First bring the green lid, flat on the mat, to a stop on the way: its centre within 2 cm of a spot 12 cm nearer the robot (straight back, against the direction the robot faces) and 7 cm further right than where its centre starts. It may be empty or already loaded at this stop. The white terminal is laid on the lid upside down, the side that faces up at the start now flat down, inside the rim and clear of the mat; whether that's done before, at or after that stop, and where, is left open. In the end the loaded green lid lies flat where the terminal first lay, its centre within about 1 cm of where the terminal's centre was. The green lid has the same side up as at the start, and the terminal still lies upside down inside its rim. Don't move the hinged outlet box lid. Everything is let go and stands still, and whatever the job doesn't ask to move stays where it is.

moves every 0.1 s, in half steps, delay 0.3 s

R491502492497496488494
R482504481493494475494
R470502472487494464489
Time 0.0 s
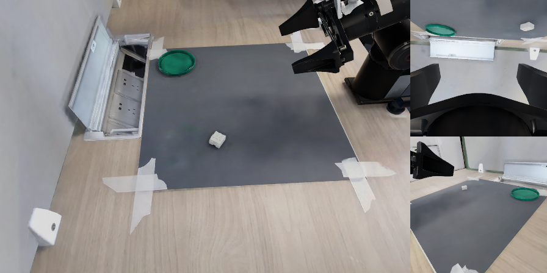C554 R536578358410542494509505400100

R466500468481498457492
R463504465476502453489
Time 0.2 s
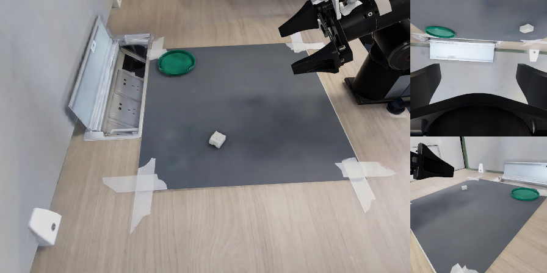C554 R536579358411546493509504401096

R463508465475506450493
R461510464478508449489
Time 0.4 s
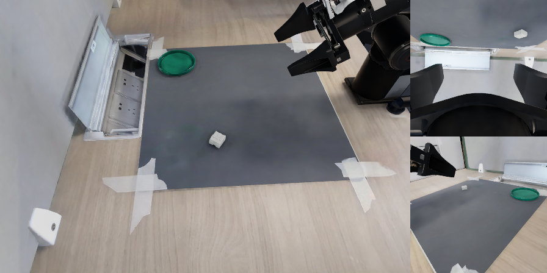C554 R534579356417554490511499401090

R460512461478510449492
R457516458479512448489
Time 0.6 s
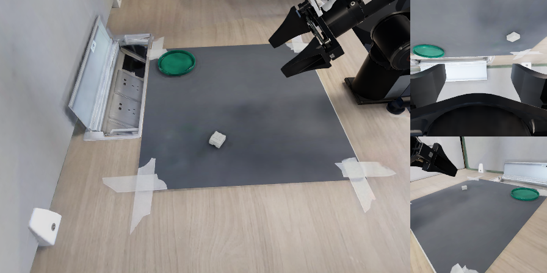C554 R531580353425564487510491401083

R456518455481514448493
R453520452482518449489
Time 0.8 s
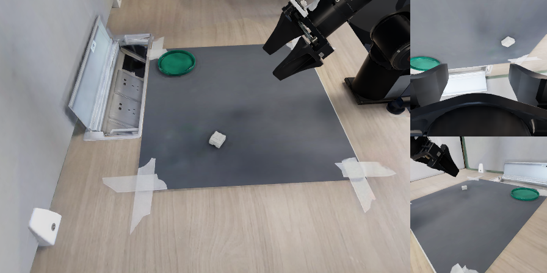C554 R527580351434574484506484401076

R454522450484520450492
R453526452487522449489
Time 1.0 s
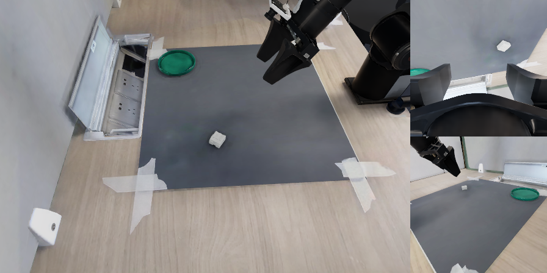C554 R524582348445582482500478402070

R453528452490524448493
R455530453491526449490
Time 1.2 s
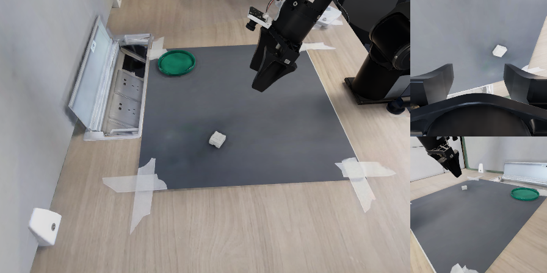C554 R520584344457588480491474404063

R459532452493528449493
R464534457497530451494
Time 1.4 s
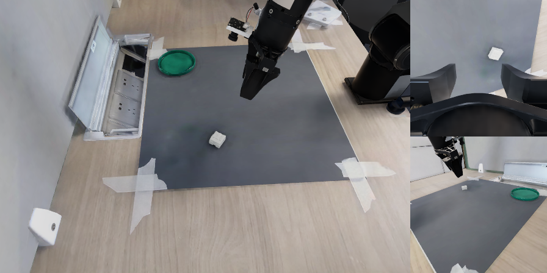C554 R515586340468593480482473405057

R469536461499532452500
R475538466501532451500
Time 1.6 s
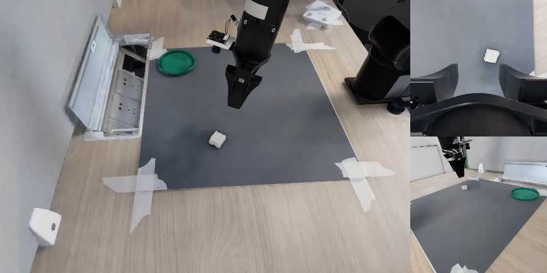C554 R511588337480596480471474408051

R482540471503532451500
R490542478505524458500
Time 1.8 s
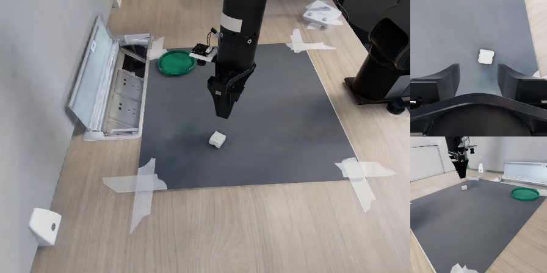C554 R507591333490598480460478411048

R496542483505518467500
R500526489504510480500
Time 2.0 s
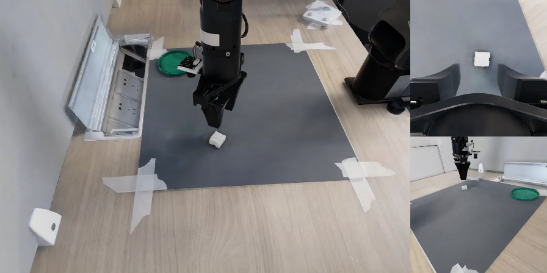C554 R505594331501598481450484415047

R504512491502504490500
R503500493
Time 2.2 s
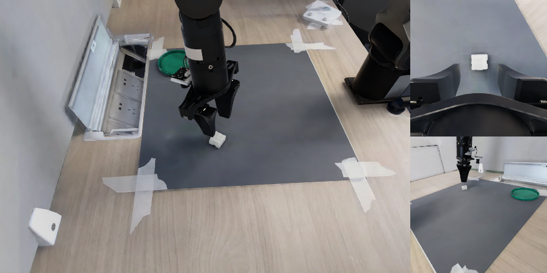C554 R503598329511598482443491418047

R502498494
R502498494
